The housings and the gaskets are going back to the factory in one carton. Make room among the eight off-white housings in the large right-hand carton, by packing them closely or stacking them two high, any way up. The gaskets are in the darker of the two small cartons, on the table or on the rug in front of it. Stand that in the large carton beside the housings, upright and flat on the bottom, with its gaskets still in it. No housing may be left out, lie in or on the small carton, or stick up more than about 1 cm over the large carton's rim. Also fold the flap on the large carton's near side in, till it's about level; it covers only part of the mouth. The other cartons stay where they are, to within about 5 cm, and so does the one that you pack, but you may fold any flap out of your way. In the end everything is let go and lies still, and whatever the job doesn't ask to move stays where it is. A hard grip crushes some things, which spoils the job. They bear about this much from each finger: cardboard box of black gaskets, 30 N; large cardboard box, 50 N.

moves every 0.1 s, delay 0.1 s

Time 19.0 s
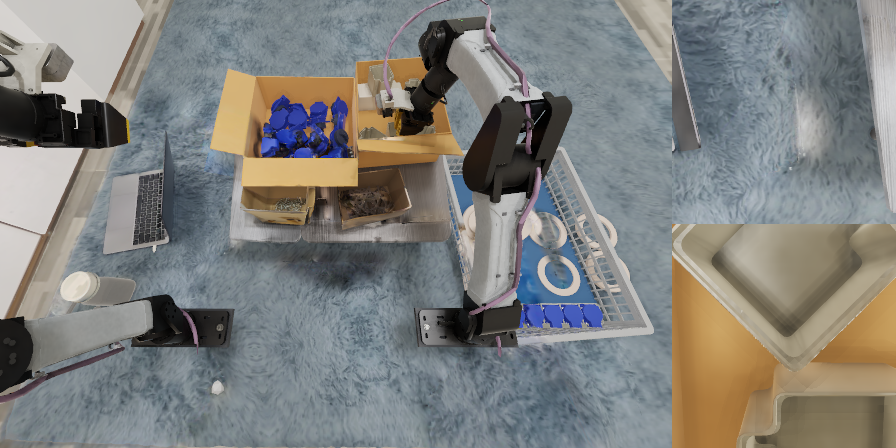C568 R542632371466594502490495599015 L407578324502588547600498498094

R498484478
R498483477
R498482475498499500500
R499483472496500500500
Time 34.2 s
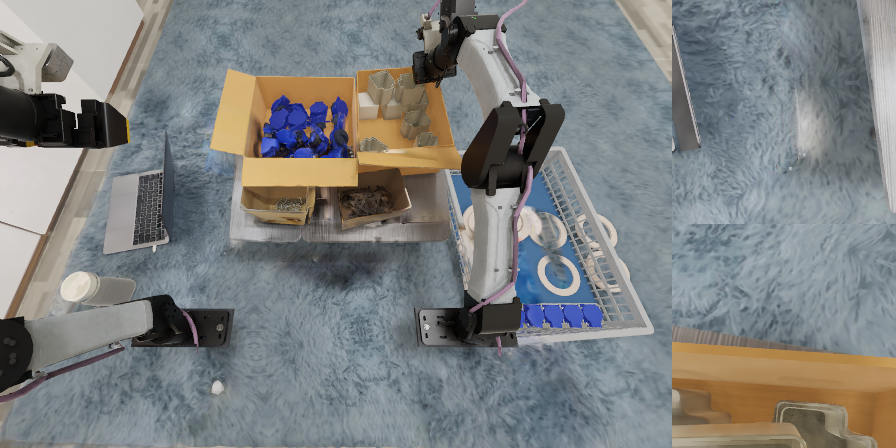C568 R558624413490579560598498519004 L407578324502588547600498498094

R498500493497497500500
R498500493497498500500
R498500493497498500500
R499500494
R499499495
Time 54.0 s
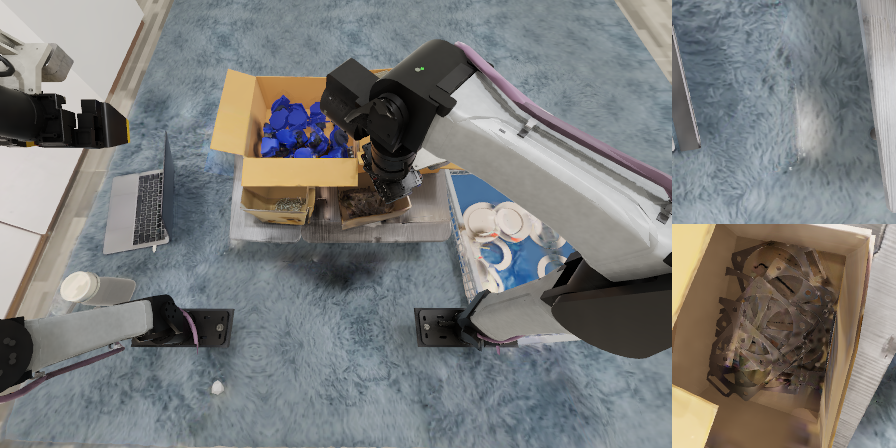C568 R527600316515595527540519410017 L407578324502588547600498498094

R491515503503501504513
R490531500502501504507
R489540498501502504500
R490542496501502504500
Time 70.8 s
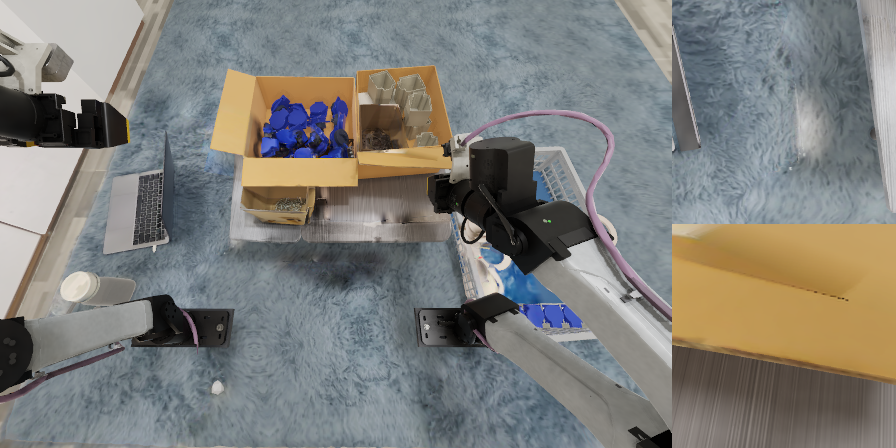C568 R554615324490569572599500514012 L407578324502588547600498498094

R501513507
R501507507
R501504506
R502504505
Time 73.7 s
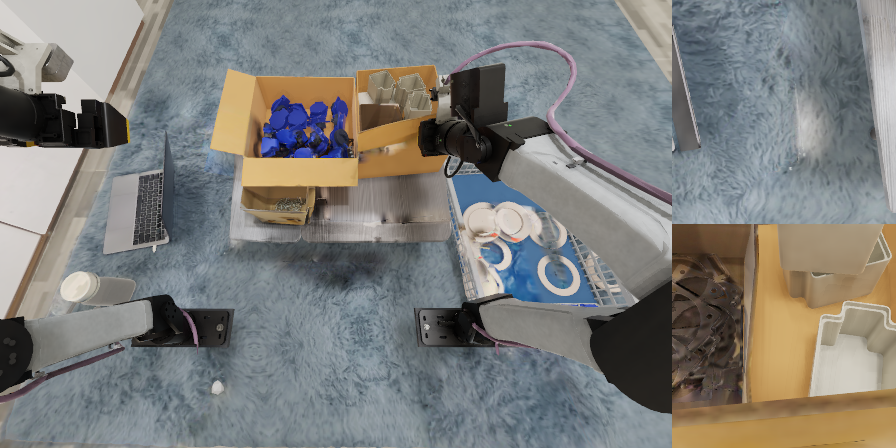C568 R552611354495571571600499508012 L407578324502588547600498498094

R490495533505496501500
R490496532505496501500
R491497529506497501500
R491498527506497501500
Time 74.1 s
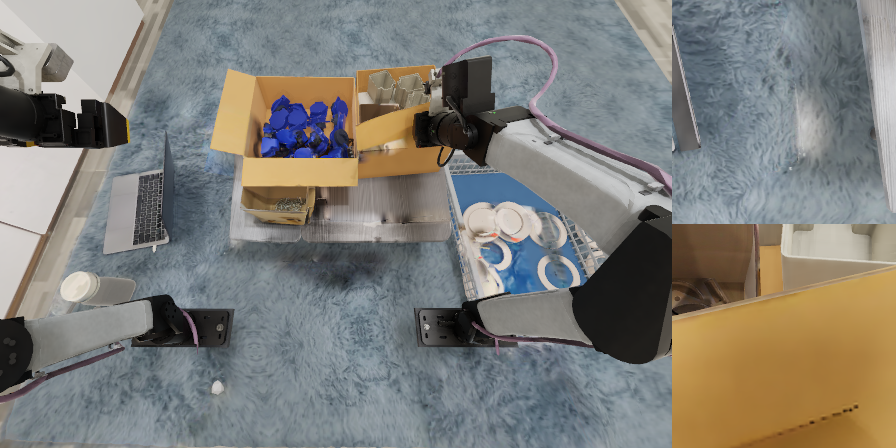C568 R551614361495571570600499509012 L407578324502588547600498498094

R491498524505497501500
R492499522505497501500
R492500519504497501500
R493502516503497501500
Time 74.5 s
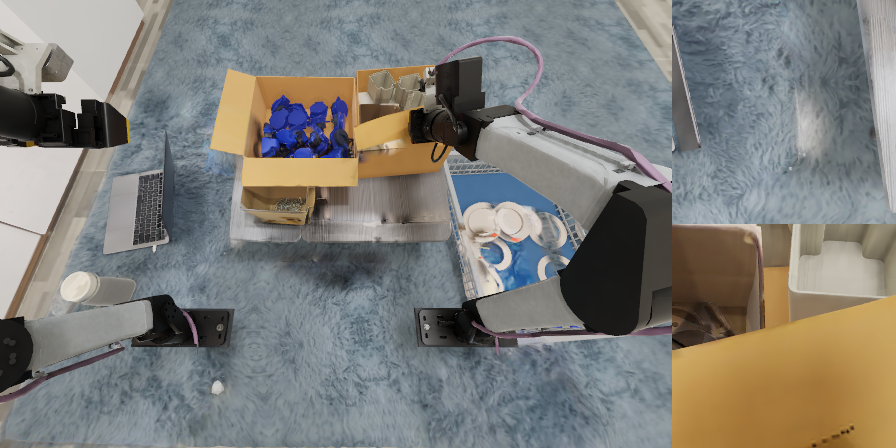C568 R550616366494569572600499509012 L407578324502588547600498498094

R493504513502497501500
R494506511501497500500
R494504508500497500500
R495503506500497500500
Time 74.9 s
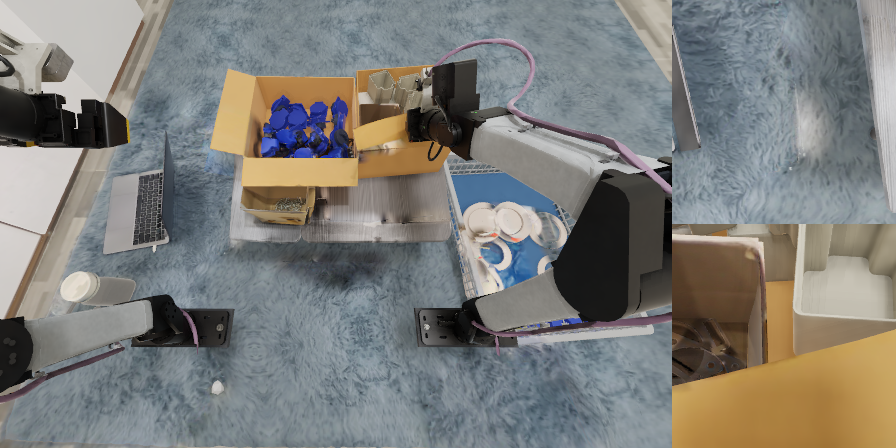C568 R550618368494568573600499509012 L407578324502588547600498498094

R495501504500497500500
R495500504500497500500
R496501503499497500500
R495501503499497500500
R496500503499497500500
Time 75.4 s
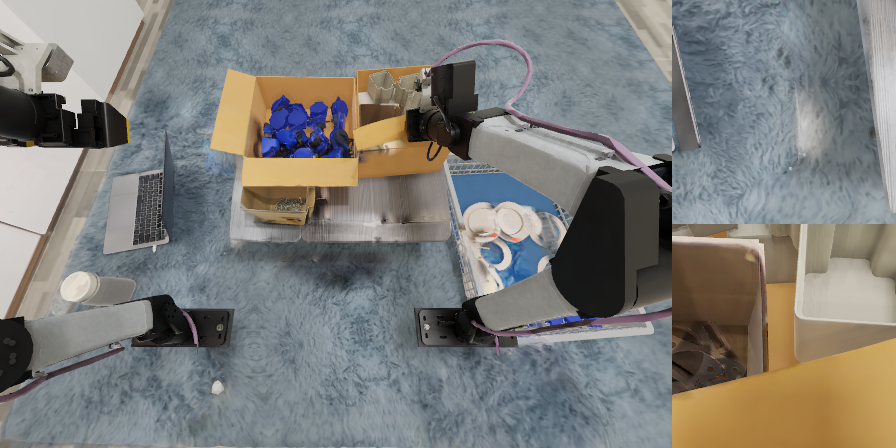C568 R549619369494568573600499509012 L407578324502588547600498498094

R496500502
R498499500
hold
hold
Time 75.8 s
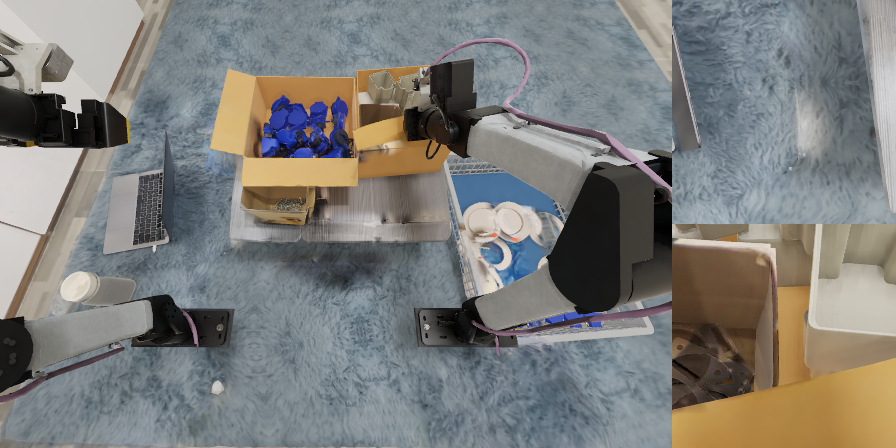C568 R548619369492568573599500511012 L407578324502588547600498498094

hold
hold
hold
R501489498503500500540
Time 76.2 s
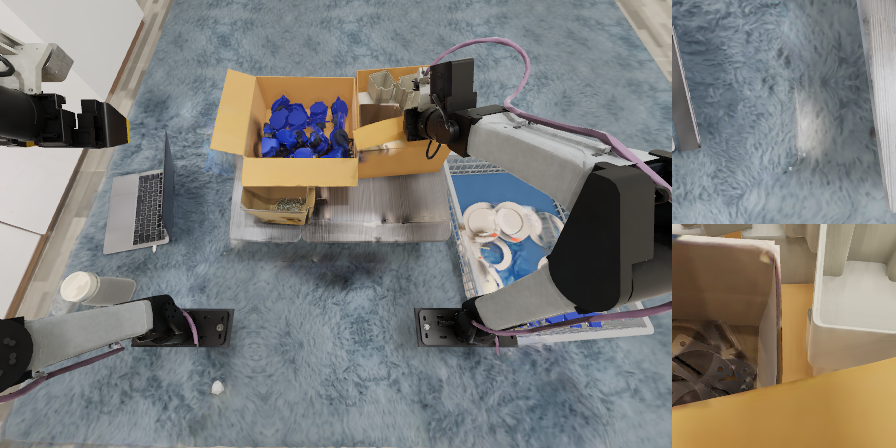C568 R548619369492568573599500512012 L407578324502588547600498498094

R502480497505500501540
R502470490505500501540
R502462484504500501540
R502454475500500500534
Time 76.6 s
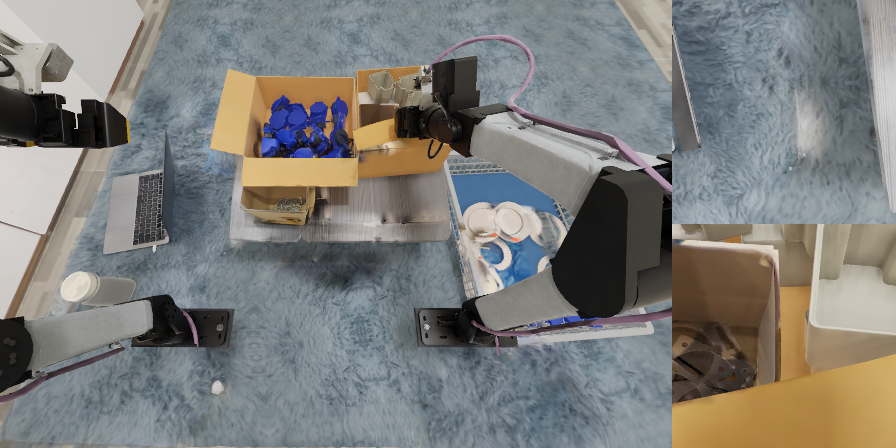C568 R549614367491567574599500512080 L407578324502588547600498498094

R501452469496500499515
R500453471496500499500
R499459472496500499500
R497470479497500499500
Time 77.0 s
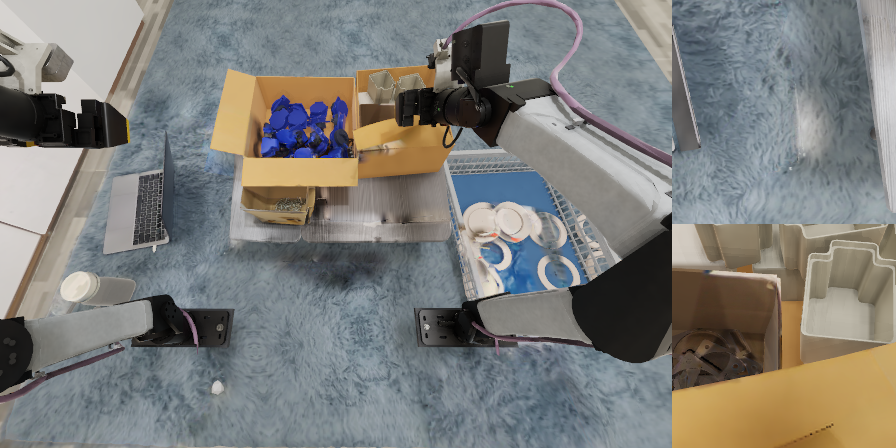C568 R549598361491567573599500513093 L407578324502588547600498498094

R497477486499500500500
R499487491
R500491493
R500492494
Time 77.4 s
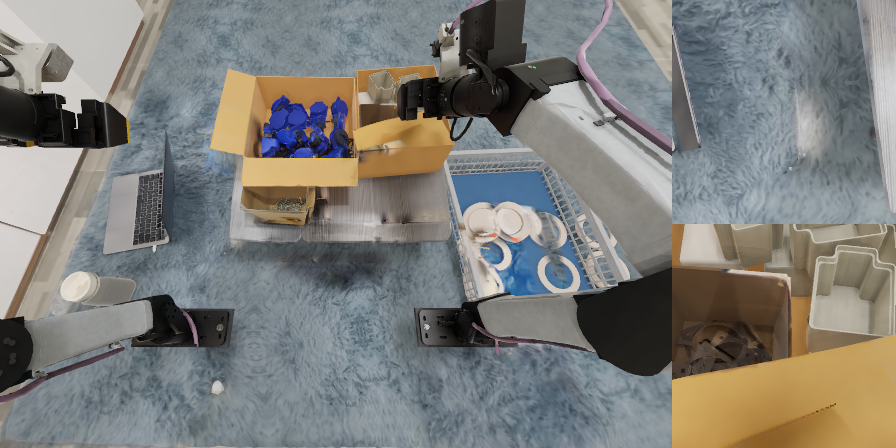C568 R549595359491569571599499514093 L407578324502588547600498498094

R499491496
R499490497503502501500
R499489497503502501500
R499490498503502501500
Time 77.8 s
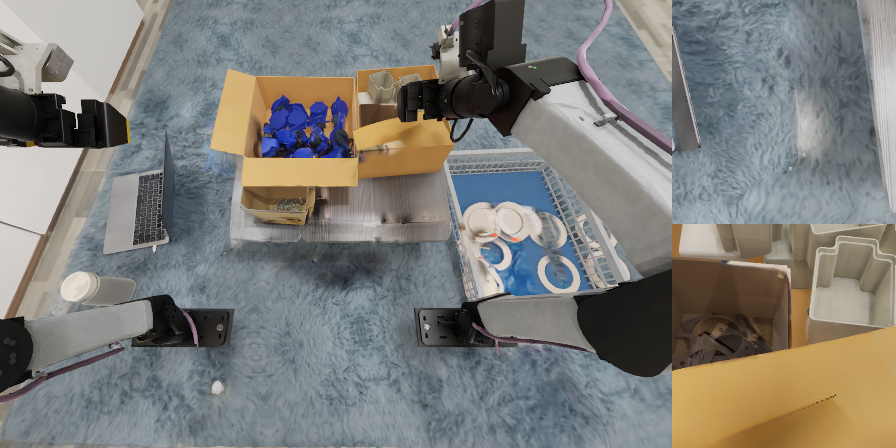C568 R548594358491569571599500513093 L407578324502588547600498498094

R500493499
R501497500
hold
hold
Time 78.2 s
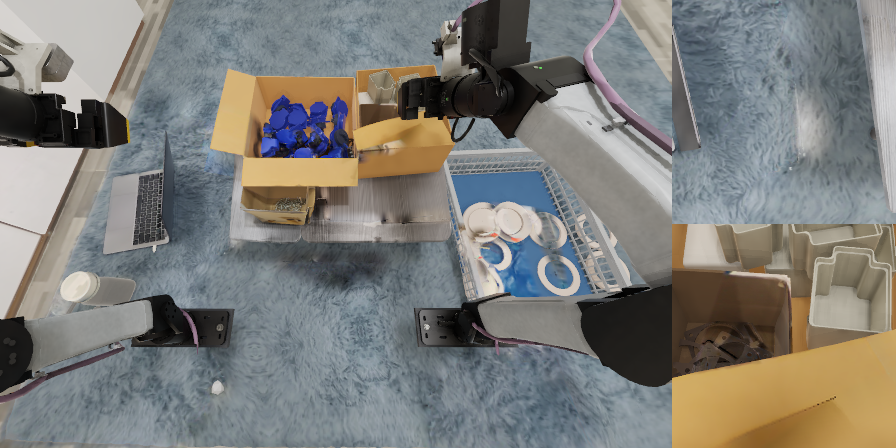C568 R549592358491568573599500512093 L407578324502588547600498498094

hold
hold
hold
hold
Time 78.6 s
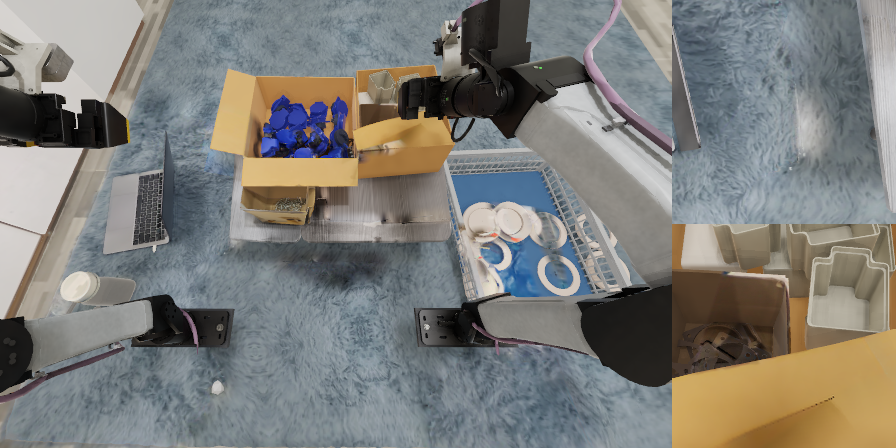C568 R549592358492568573599500512093 L407578324502588547600498498094

hold
hold
hold
hold
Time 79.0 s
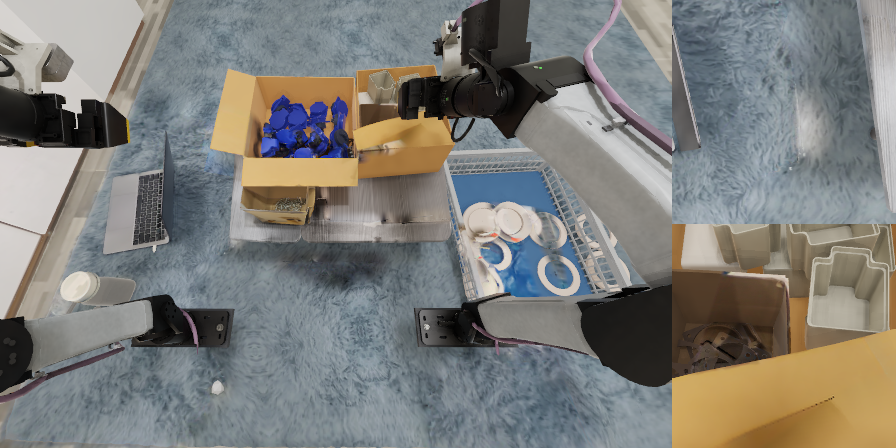C568 R549592358492568573599500512093 L407578324502588547600498498094

hold
hold
hold
hold
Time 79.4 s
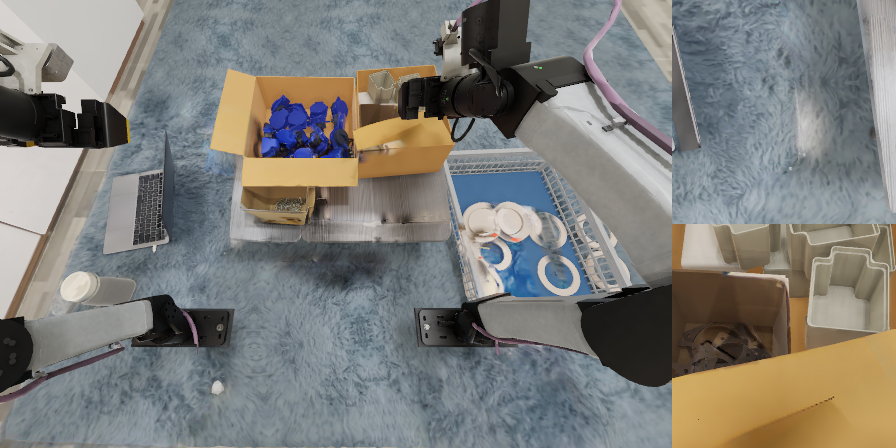C568 R549592358492568573599500512093 L407578324502588547600498498094

done
